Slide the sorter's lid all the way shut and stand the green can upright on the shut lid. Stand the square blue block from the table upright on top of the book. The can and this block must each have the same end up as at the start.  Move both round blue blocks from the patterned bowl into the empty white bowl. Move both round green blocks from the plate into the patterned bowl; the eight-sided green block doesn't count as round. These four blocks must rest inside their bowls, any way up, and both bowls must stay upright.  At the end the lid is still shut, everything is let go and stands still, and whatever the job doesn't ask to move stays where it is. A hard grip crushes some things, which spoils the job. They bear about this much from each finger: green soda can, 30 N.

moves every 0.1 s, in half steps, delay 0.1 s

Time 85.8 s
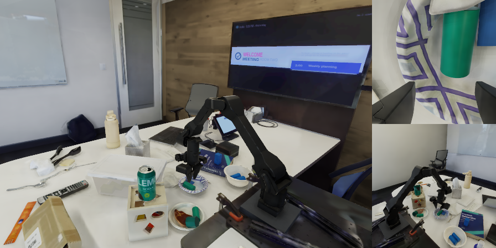C519 R513641453500599485560512579041

R497500459496530492500
R496500454497532491500
R497500451497536489500
R498500449500540487500
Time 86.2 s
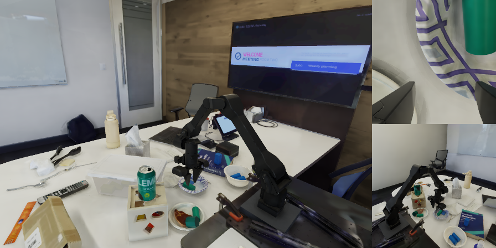C519 R513641445504598483576509565041

R499500445500540487500
R503500446500542487500
R504498444500542487500
R507498447503542486500
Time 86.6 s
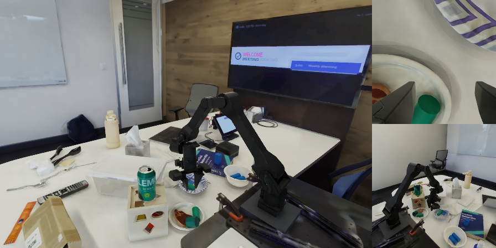C519 R513640435509598482591500541041

R508500450503540486500
R509500453502536488500
R508498456504534489500
R508498463504532489500
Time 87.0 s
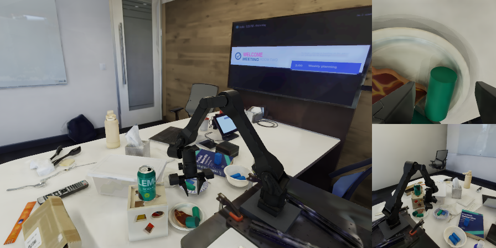C519 R514640425513597481598490516041

R510500470503528491500
R508500475503522492500
R506500481502516494500
R504500487501508496500
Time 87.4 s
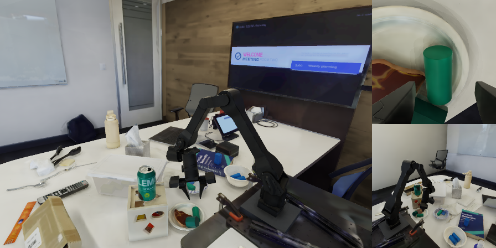C519 R516639419517597481598483498041

R502500494
hold
hold
hold
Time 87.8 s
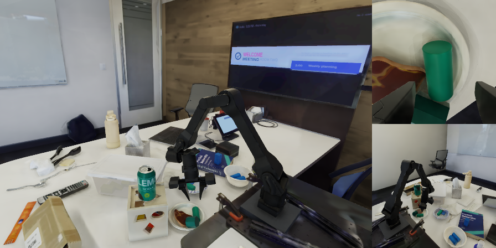C519 R516639418517597481598482496041

hold
R501512498500504500514
R501522496502508501514
R504526493501508498505
R504522495503508499500
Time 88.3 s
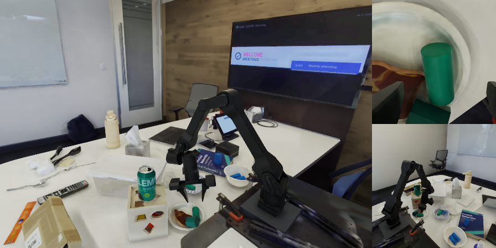C519 R516642418517597481598482493055

R504520495
R501520496
R501518496
R501514498
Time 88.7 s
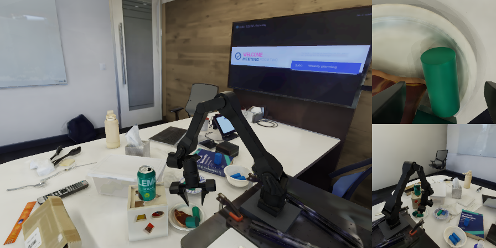C519 R516646417516597482598482490053

R503514497
R503514497
R503510497
R501508496
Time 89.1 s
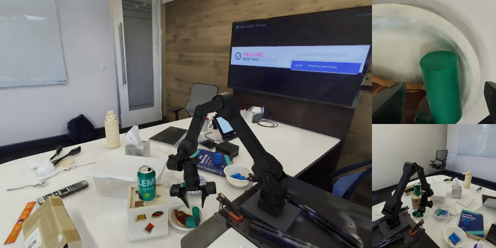C519 R517648417517597482598481490053

R503510497
R503510499
R503510499
R501510498
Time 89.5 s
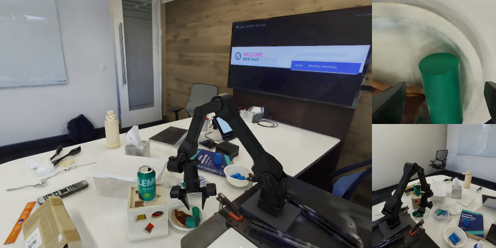C519 R517650416517597482598481490053

R503510499
R503510497
R503508497
R501510496
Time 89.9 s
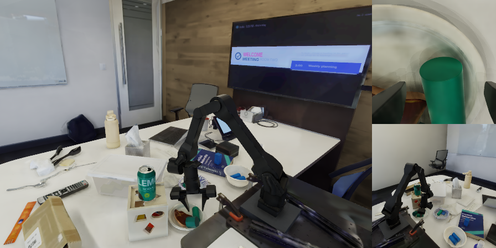C519 R517652416516597482598482490053

R501510498
R503508499
hold
hold
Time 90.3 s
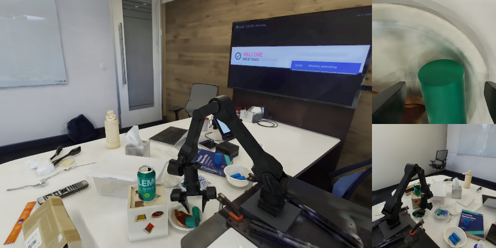C519 R518653416517597482598482490053

hold
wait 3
R498500499500500500460
R501500498500502500460
R500500500500500500461
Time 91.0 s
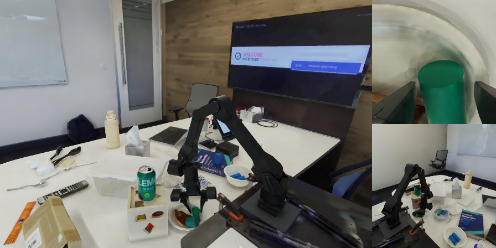C519 R518654416517597482598481490032

R500500500500500500476
R500500500500500500476
R499500502500502500476
R500488500
R500476500
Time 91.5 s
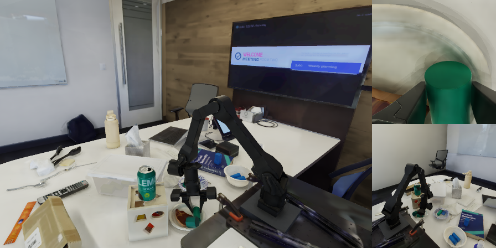C519 R518653416517597482598481490025

R501470498
R501470498
R500470500
R502472501
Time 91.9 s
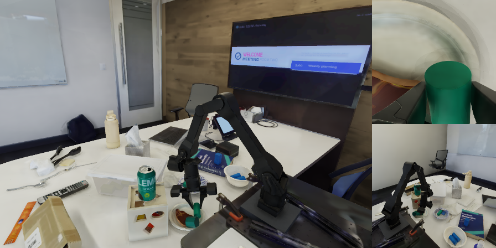C519 R518648416517597482598481489025

R502472501
R501472498
R500470500
R500470500
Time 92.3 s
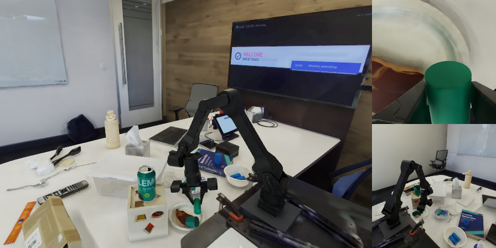C519 R518642416517597482598481489025

R500468500
R500472500
R497484501
R500494500
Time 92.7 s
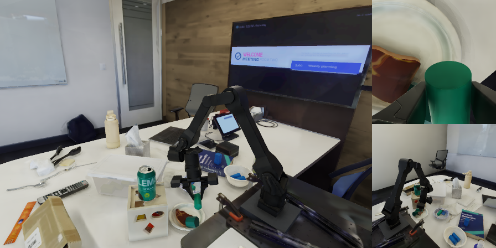C519 R518637416517597482598481489025

hold
hold
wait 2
R493502521503506503490
R484506579508524509490
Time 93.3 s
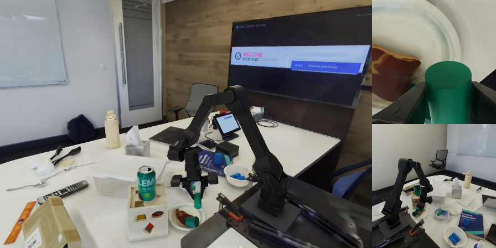C519 R518636416517597482598481489025

R481506654517544518490
R495504705524558523490
R526502721527562521490
R547500697524554516490
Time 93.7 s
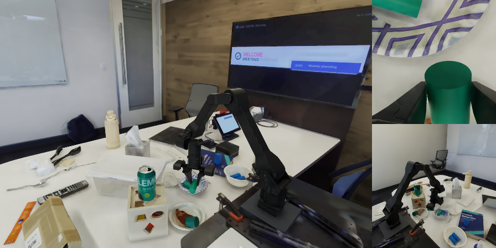C519 R517638447501600491591495458025

R543498630518536510490
R520500553508514503490
R501500509
hold
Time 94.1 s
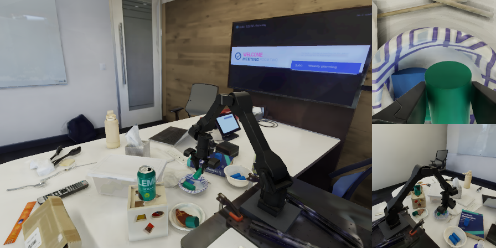C519 R523638469495600501579505439025

hold
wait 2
R503506499499502491490
R504516495499504485490
R504514495498504487490
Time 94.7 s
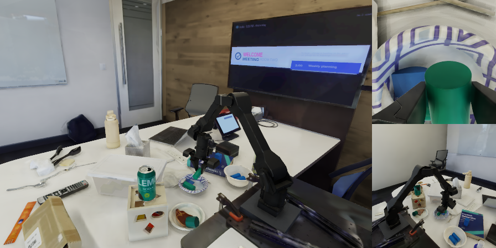C519 R523639468498600501579502439025

R503514497499504491490
R503514499500502494490
R503512499
R501512498
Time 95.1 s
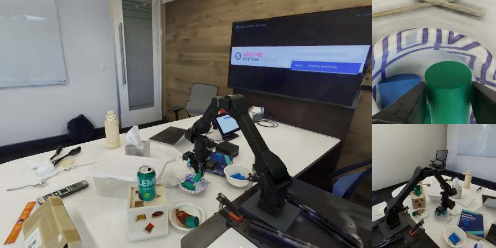C519 R524642467505600500578496438025

R500512500
R500512500
R500510500
R500510500
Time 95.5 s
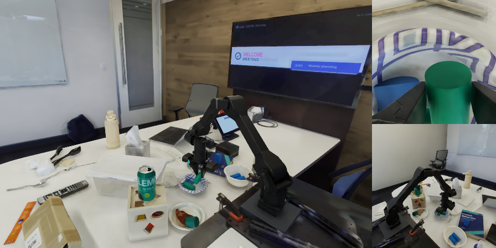C519 R524644467505600500578496438025

R500510500
R500510500
R502510501
R500508500
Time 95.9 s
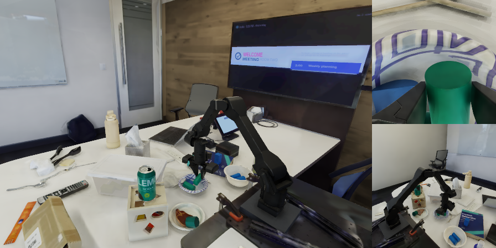C519 R524646467505600500578496438025

R500506500
R500508500
R500510500
R500510500
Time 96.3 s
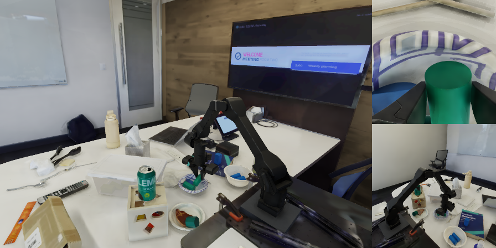C519 R524647467505600500578496438025

R503508499
R500504500
hold
hold
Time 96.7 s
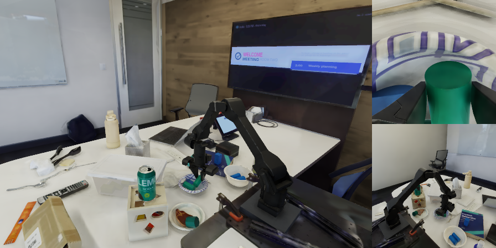C519 R524649467505600500578496438025

hold
R499500502500502500518
R500502500498502499518
R500502500498500499517
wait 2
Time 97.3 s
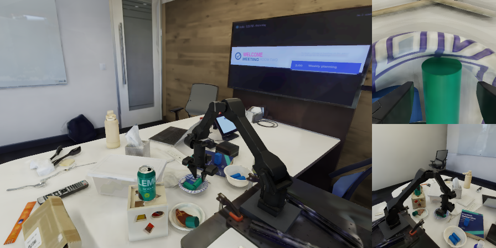C519 R524649467505600499578495437042

hold
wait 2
R501486498
R503476499
R500470500
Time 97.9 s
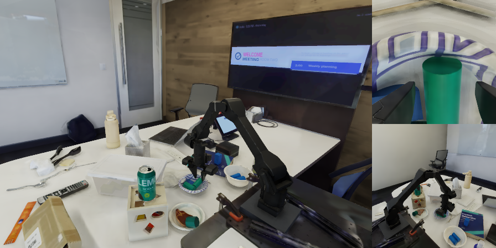C519 R524647467505600499578496437041

R500470500
R500470500
R499470502
R500468500
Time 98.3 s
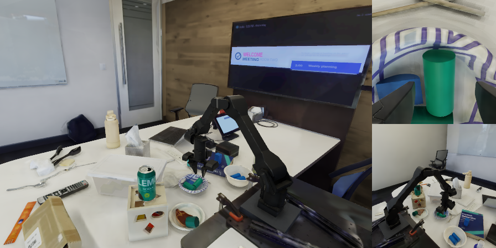C519 R524642467505600499578495437041

R500474500
R500476500
R502472501
R502470501
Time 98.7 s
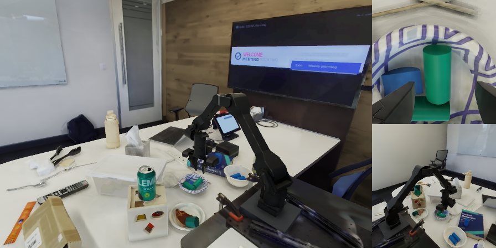C519 R524636467506600499578495437041

R500468500
R500468500
R500468500
R500470500
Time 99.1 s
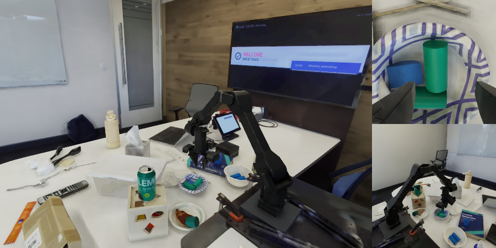C519 R524630467505600499578495437041

R500476500
R499488502
hold
hold
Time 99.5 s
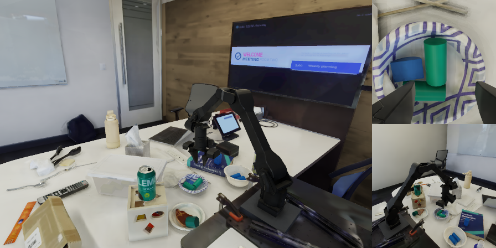C519 R524626468505600499578495437041

hold
hold
hold
hold
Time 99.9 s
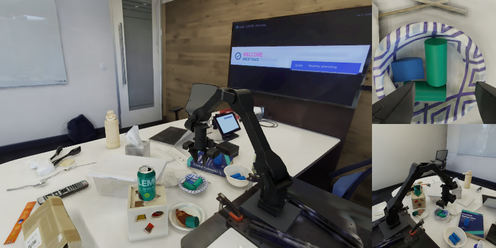C519 R524626468505600499578495437041

hold
hold
hold
hold
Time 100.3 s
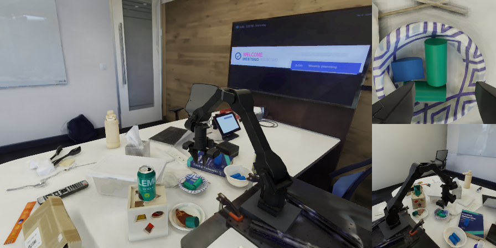C519 R524627468505600499578495437041

hold
hold
hold
hold
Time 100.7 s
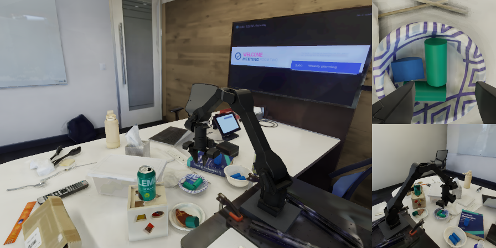C519 R524627468505600499578495437041

done
